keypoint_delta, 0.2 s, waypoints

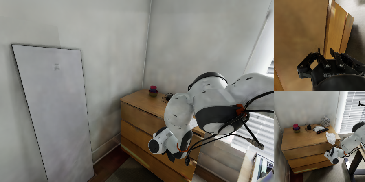R 300 701 678, 50 60 62, -35 80 -49, 47. Camera 497, 2 35 94, 100 -7 0

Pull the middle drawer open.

R506543474505474514495506504
